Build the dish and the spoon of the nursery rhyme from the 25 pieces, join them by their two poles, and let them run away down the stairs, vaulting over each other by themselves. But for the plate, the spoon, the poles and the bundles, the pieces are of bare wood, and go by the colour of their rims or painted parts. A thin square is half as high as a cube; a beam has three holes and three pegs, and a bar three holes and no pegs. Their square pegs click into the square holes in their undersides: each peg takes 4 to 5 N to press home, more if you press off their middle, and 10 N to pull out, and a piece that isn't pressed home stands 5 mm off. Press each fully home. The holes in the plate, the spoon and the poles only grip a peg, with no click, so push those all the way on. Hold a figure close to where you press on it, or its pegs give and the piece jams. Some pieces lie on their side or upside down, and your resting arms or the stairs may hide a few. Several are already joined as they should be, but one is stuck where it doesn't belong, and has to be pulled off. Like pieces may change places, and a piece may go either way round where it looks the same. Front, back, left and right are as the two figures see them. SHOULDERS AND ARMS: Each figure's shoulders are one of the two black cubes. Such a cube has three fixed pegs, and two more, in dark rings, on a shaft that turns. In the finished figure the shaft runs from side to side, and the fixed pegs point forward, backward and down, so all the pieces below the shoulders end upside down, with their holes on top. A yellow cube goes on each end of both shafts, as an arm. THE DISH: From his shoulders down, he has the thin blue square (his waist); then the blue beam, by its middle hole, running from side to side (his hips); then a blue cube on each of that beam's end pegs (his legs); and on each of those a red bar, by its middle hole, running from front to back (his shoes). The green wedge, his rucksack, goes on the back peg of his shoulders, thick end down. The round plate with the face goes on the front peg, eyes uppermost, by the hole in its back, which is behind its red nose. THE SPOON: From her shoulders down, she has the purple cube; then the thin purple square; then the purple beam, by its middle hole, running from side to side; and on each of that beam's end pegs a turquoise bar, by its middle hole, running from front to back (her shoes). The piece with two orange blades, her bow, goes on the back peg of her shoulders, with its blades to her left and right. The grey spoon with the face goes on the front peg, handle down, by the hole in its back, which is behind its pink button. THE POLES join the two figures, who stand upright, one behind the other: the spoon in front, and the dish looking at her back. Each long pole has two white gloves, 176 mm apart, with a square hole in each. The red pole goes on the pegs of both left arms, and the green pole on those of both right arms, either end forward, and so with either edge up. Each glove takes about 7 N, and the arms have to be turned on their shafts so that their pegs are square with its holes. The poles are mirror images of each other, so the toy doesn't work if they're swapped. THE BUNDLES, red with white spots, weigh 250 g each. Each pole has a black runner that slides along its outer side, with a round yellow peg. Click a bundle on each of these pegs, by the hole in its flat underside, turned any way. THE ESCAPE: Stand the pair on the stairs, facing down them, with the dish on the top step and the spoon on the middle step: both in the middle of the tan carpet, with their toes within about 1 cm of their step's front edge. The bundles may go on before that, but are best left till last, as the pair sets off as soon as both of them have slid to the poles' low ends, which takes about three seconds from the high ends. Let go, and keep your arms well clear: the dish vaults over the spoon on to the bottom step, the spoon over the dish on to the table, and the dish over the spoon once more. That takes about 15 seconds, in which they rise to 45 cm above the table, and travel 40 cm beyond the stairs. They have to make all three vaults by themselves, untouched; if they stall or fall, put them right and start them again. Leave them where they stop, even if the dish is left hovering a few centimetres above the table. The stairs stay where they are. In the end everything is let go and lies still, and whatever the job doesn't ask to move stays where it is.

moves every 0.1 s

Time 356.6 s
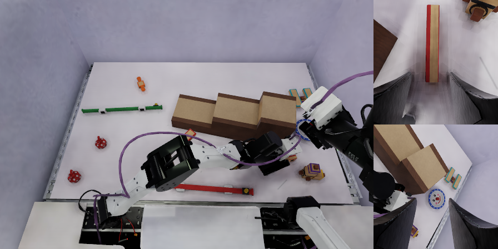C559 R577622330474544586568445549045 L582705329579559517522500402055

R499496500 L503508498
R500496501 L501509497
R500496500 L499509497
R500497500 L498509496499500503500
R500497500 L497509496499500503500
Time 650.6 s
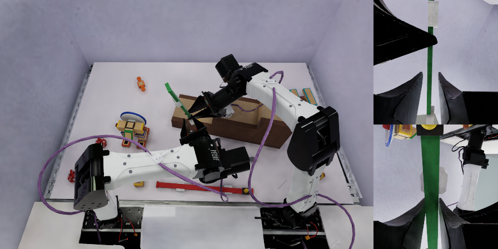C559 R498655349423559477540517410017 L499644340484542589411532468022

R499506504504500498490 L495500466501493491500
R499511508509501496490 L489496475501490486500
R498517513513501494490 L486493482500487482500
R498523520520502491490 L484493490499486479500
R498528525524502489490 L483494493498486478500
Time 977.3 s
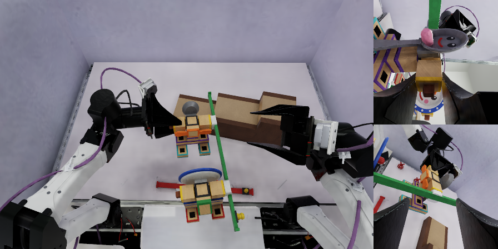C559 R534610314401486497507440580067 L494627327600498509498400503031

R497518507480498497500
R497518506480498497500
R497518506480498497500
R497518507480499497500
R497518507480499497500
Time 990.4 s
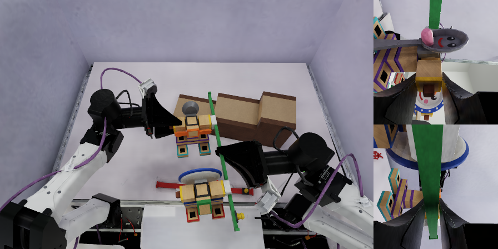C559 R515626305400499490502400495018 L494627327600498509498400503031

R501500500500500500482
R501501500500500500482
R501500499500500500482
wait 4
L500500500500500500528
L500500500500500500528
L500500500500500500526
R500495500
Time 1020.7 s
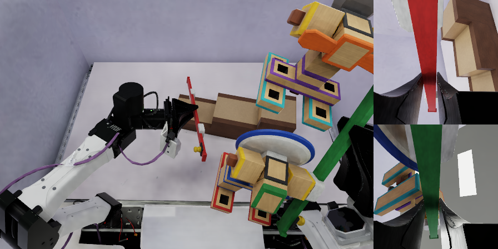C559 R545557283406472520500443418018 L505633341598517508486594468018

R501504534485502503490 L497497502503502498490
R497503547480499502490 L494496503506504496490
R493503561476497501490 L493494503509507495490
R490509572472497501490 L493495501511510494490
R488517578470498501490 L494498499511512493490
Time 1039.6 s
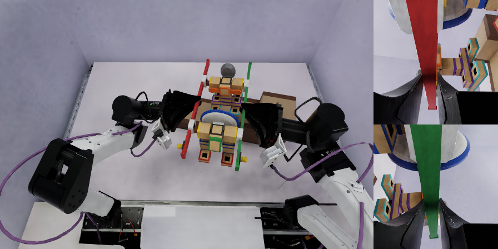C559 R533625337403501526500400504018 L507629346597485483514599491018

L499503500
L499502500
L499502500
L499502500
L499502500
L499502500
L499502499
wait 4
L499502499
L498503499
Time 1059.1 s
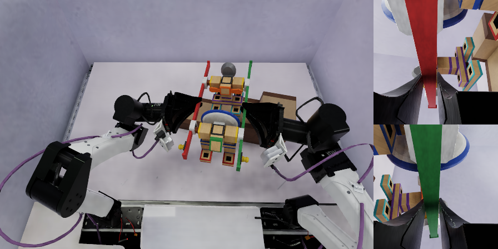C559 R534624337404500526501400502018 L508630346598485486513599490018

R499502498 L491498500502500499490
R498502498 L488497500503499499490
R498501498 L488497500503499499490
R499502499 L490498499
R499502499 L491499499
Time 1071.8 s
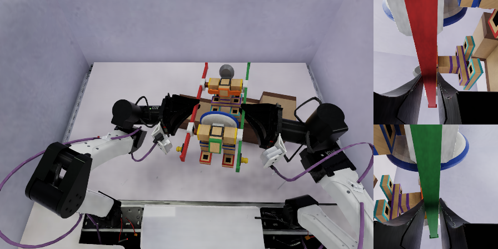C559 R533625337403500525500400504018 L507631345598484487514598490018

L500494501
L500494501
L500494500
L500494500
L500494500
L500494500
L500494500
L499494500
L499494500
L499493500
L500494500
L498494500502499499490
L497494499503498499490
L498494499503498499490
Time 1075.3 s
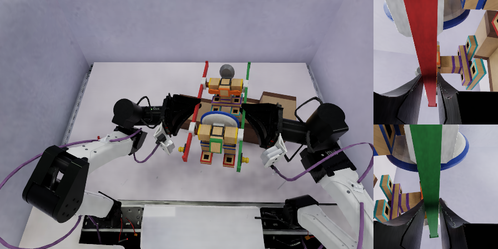C559 R533625337403500525500400504018 L508630345598484490515598491018

L506496498
L506496498
L505496498
L505496498
L505496498
L505496498
L505496497
L505496497
L505497497
L505496497
L505496497
L505496497
L500497497
L496498498
L496498498
L494499500
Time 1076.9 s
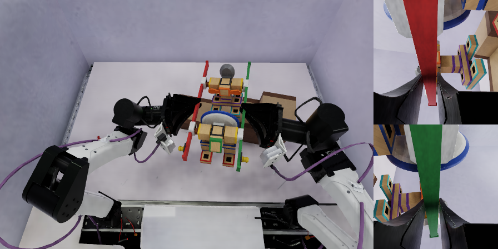C559 R533625337403500526501400503018 L508630345598484491515598491018

L492500501
L491502503
L492503502
L493504501
L494504501
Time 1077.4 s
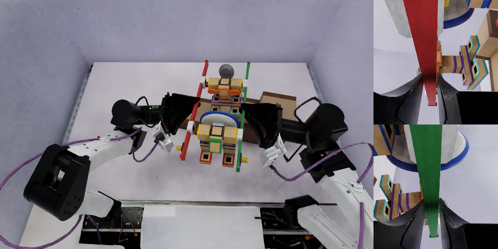C559 R533625337403500525500400503018 L507629345598483490517598491018

L496504501
L497505501
L498505501
L499505501
L500504501
L500504502
L500504502
L501504502
L500504502
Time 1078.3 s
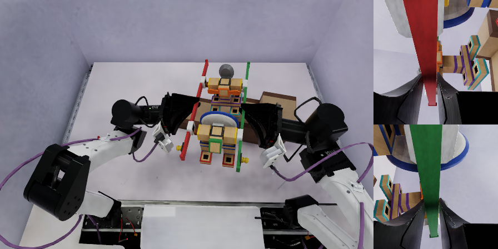C559 R533625337403500525500400503018 L507629345598483489517598491018

L500504502
L500504502
L500504502
L500504502
L500504502
L500504502
L500504502
L500504501
L499503500
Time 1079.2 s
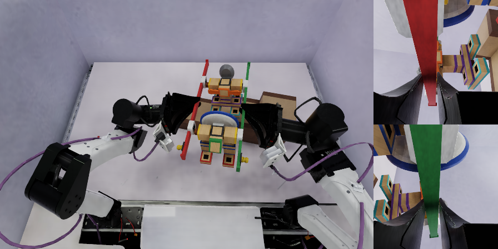C559 R533625337403501525500400504018 L507630346598483489516598491018

L499502499
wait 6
L499502499500499500490
L500503499499498500490
L500503499
L500503499
L500503499
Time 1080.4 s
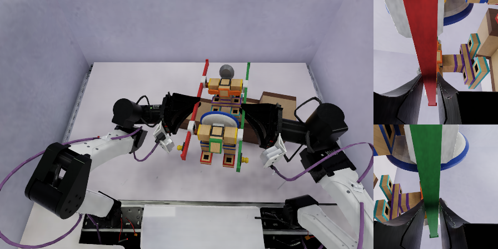C559 R533625337403501525500400504018 L507630346598483489516598493018

L499503499
L499502499
L499502499
L499502499
L500502498
L499502499
L499502499
L499502498
L499502498
L499502499
L499502498
L499502498
L499502498
L499502499
L499502498
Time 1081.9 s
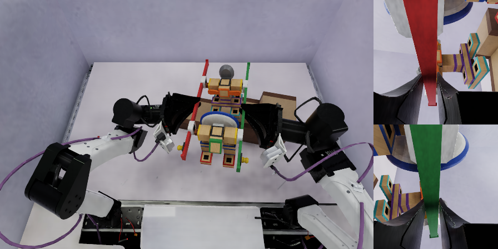C559 R533625337403501525500400504018 L507630346598484489516598493018

L499502499
L499502499
L500502499
L500502499
L499502499
L498502498
L497502498
L497502498
L498502498
L499502498
L499502499
L500502499
L499502499
L499502499
L499502499
L499502499
L499502499
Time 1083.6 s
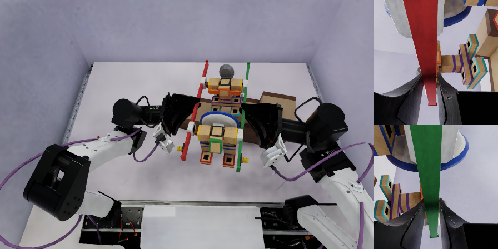C559 R533625337403500525500400503018 L507630345598484489515598492018

hold
hold
L500500502
L500500502
hold
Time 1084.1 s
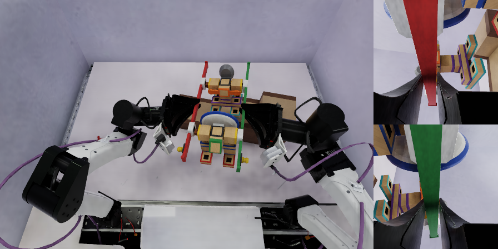C559 R533625337403500525500400503018 L507631345598484490516598491018

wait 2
L502499501
L505498501
L508497501
L507496501
L507496501
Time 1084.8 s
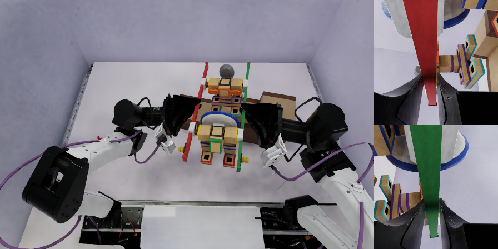C559 R533625337403500525500400503018 L508631345598484491515598490018

L506496500
L506496500
L506496499
L506496499
L506496499
L506496499
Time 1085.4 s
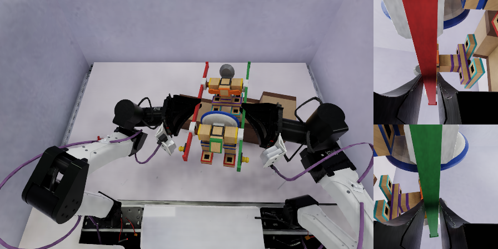C559 R533625337403500526500400503018 L508631345598484492516598490018

L506496499
L505496499
L505496498
L504496498
L504496498
L504496497
L504496497
L504496497
L504496497
L504496497
L500497498
L496497499
L496497499
L493498500502501499490
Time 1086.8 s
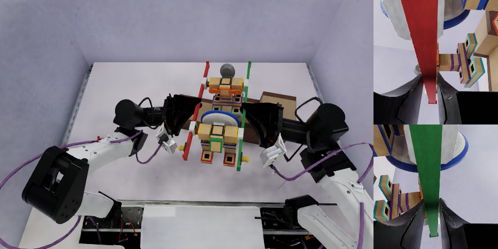C559 R533625337404500527501400503018 L508631346598483493516598490018

L491499501502500499490
L489500502502499499490
L490500501
L491500500
L493501500
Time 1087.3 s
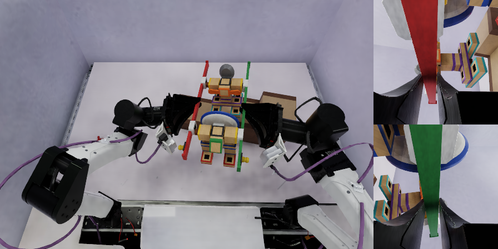C559 R533625337403500526501400503018 L508630346598483494517598490018

L494501500
L495501499
L496501499
L497501500
L497501501
L497500500
L497500501
L497500501
L497500500
L497500500
L497500500
L497500500
L497500500
L497500500
L497500500
L497500500
L498500499
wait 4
L502499498
L505498497
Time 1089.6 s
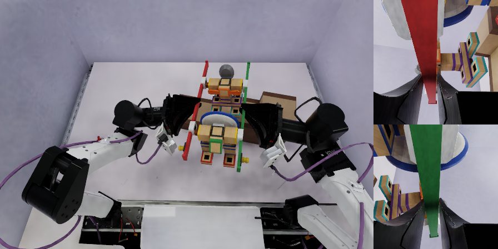C559 R533625337403500525500400503018 L508631346598482494517598491018

L507497496
L506497498
L506497498
L505498498
L505497498
L505497498
L505498498
L505497498
L505497498
L505498498
L505497498
L505497498
L505497498
L505497498
L505497498
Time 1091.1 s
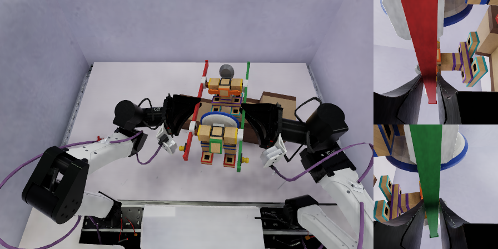C559 R533625337403500525500400503018 L508631346598483494517598492018

L505497498
L505498498
L504498499
L504498498
L503498498
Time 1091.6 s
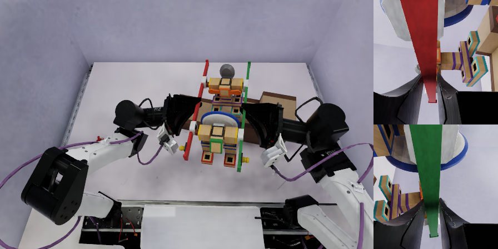C559 R533625337403500526500400503018 L508631346598482496517598492018

L503498498
L503498498
L503498498
L503498498
L503498498
L503498498
L503498498
L499499498
L495499499
L495500499
L492500499
L489500499
L489501499
L490501498
L492501498
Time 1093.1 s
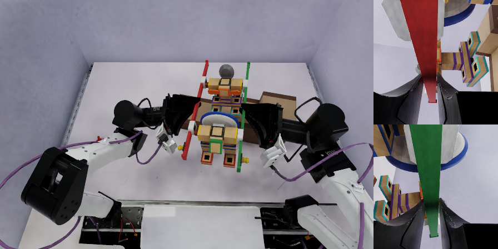C559 R533625337403500525501400503018 L507630346598482495517598491018

L494501498
L495502498
L496502498
L496501499
L496501499
L497501498
L498501498
L498501498
L498501498
L498501498
L498501498
L498501498
L498501498
L498501499
L498501499
L498501500
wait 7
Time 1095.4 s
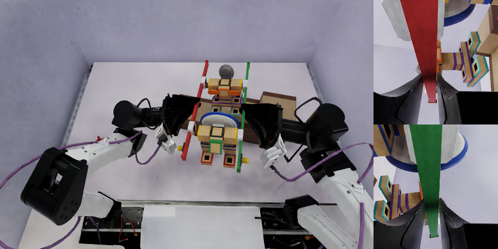C559 R533625336403500525500400503018 L507630346598482494517598491018

hold
hold
hold
hold
L500501499499498499490
L499502499499497499490
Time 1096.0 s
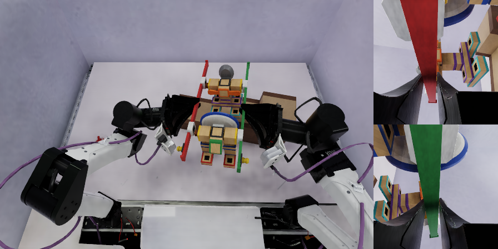C559 R533625337403501525500400504018 L507630345598482494517598492018

L499501499499497499490
L500500501499497499490
R501498500 L501500504499497499490
R501498500 L501501505499497499490
R501498500 L501501505498497499490
R500498500 L501501505498497499490
R500498500 L501501505498497499490
R500498500 L501501505498497499490
R500498500 L501501505498497499490
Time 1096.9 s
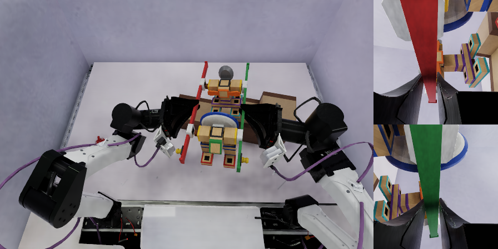C559 R533626337403501525500400505018 L506630344598482494518598492018

R500498500 L501501505498497499490
R500498499 L501501504499497500490
R500498499 L500501504
R500498499 L500501504
R500498499 L500502504
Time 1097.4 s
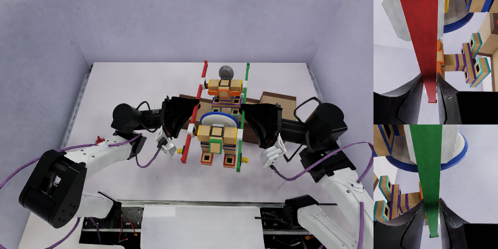C559 R533626337403501525500400505018 L507630344598481495518598493018

R500498499 L500502503
R500498499 L500502503
R500498499 L500502503
R499498499 L500502503
R499498499 L500502503
L499504504496499500490
L498506506496500500490
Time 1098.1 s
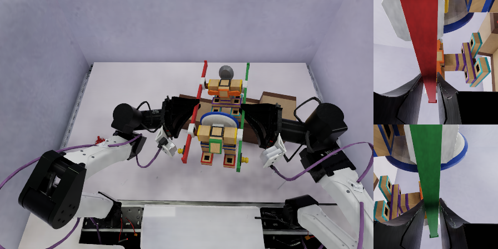C559 R533626337403501525500400505018 L507630344598481496518598493018

L498505505496500500490
L499505504496500500490
L501505503497500500490
L501505503
L500505504
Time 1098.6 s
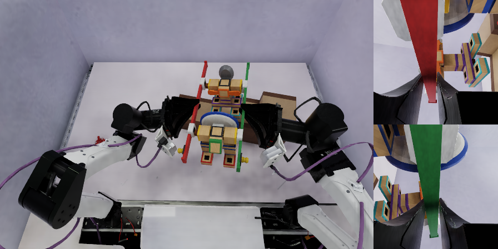C559 R533625337403501525500400504018 L507630344598481496518598492018

L500505505
L500505504
L500505504
L500505504
L500505504
L500505504
L500505504
L500504503
L500502502
hold
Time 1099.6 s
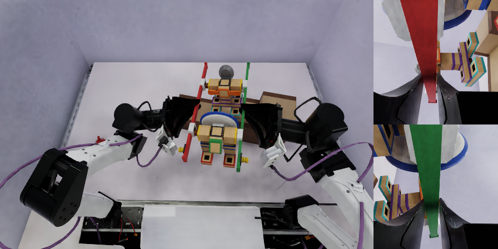C559 R533625337403501525500400504018 L507631345598481496518598490018

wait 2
L503499500
L505497499
L507496499
L507496499
L507496500
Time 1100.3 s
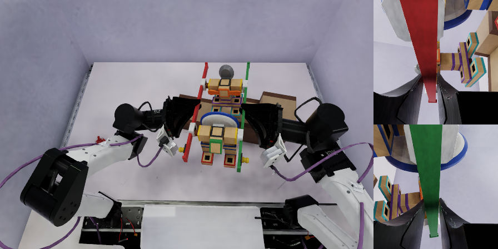C559 R533625337403500525500400504018 L508631345598481497519598489018

L506497500
L506497500
L505497500
L505497500
L505497500
L505497500
L505497500
L505497500
L505496499
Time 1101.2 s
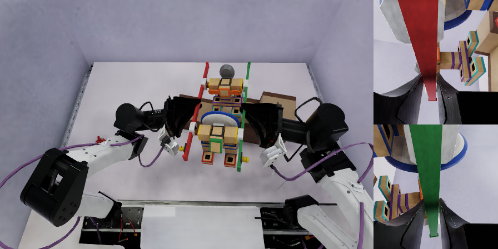C559 R533625337403500526501400504018 L508631346598481499519598489018

L504496498
L504496497
L503496496
L503496496
L503496496501503500490
R499500498 L503496496501503500490
L503496496501503500490
L499497496501503500490
R499500498 L495498497502503500490
L495498497501503500490
R499500498 L493498498502501500490
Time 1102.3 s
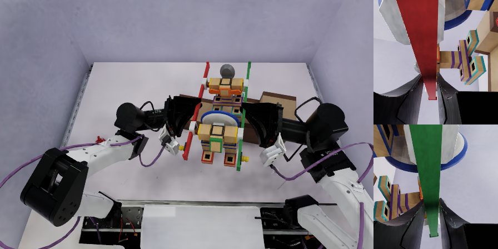C559 R533625337404500527501400504018 L508632346598481499519598489018

L491499499502500499490
L490499500
L491500499
L492500498
R502500502 L495501497
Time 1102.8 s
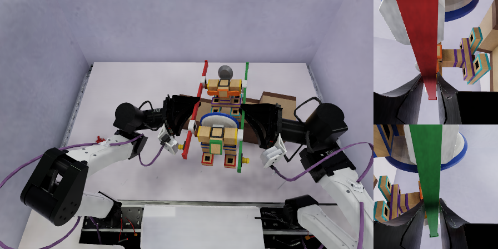C559 R533625337403501524500400504018 L507631347598480500519598490018

R502500502 L496501496
R502500502 L497501496
R502500502 L498501496
R502500502 L498501497
R502500502 L498501497
R502500502 L498501497
R502500502 L499500497
R502500502 L499500497
L499501497
L498501497
L498501497
L498501497
L498501497
L498501497
L498501497
L498501497
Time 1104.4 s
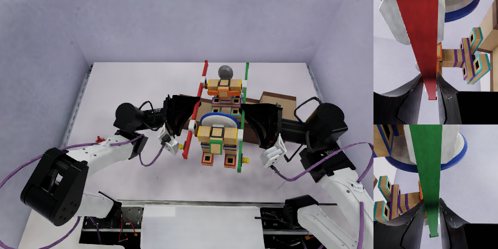C559 R533625337403500524500400504018 L508631347598480501520597490018

L498501497
L499500497
L500500497
L500500498
L500501498
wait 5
L498501496500499500490
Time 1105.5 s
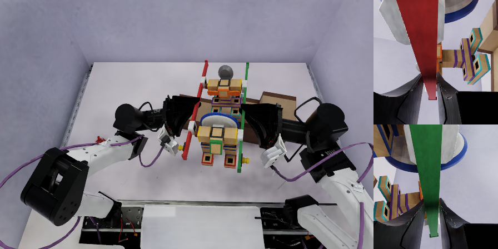C559 R533625336403500524500400503018 L507631346598480500520598491018

L497501494
L495500494500497501490
L496495496501497500490
L497491498501497499490
L499495501500497499490
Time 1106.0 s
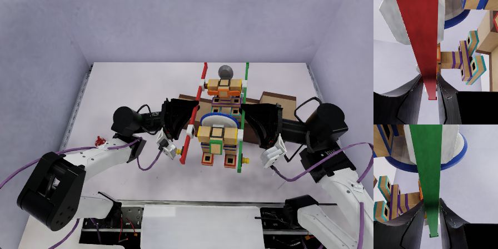C559 R533625336403500524500400503018 L506631344598481499519598492018

L500498503498497500490
L500498503498497500490
L500498503498497500490
L499498503499497500490
L499497503499497499490
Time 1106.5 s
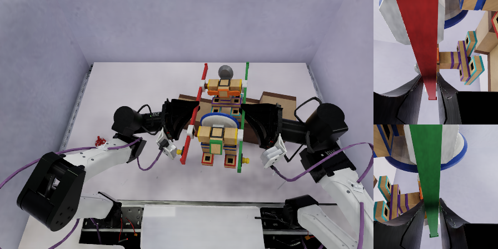C559 R533625336403500524500400503018 L507632344598481499519598491018

L499497503499497499490
L499496503499497499490
L499496503499497499490
L499496504499496499490
L498496504499496499490
L498496504499496499490
L498496504499496499490
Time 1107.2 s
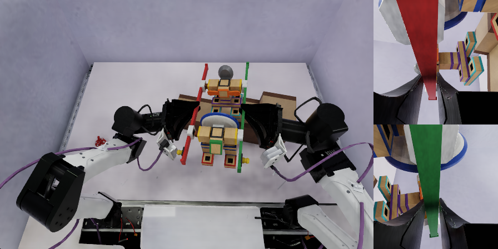C559 R533625336403500524500400503018 L507632344598482499518598491018

L498496504499496499490
L498496504500497499490
L498496504499497499490
L498496504500497499490
L498496504500497499490
L498496504500497499490
L498496505499497498490
L497496505499497498490
L498496505499497498490
L499496504499497498490
L499496504499497498490
L499496504499497498490
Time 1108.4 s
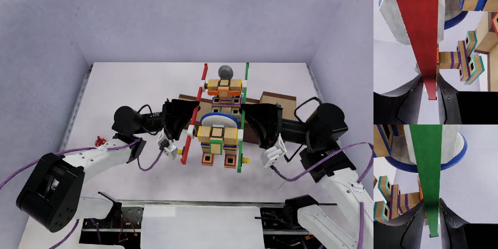C559 R533625336403500524500400504018 L507632344598482500518598491018

L500496504499497498490
L500496503499497499490
L499496503
L499496504
L499496504
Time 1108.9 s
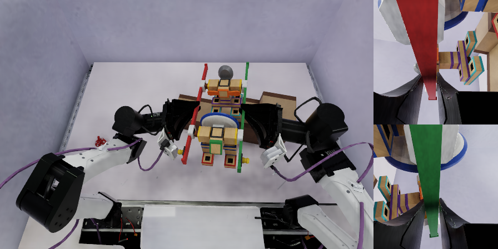C559 R533625336403500524500400504018 L507632344598482500518598490018

L499495503
L498495503
L498495503
L499495503
L499495503
L499495503
L499495503
L499495503
L499495503
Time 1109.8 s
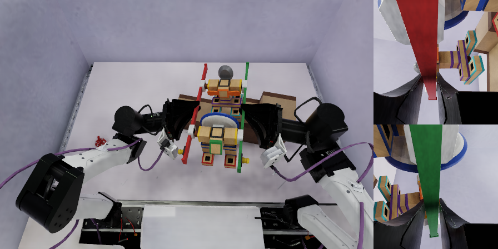C559 R533625336403500524500400504018 L507632344598482501518598490018

L499496503
L499496502
L499497502
L500497502
L500497501
L500497501
L499497501
L499497501
L499497501
L500497501
L500497501
L500497501
L504494501
L509491500
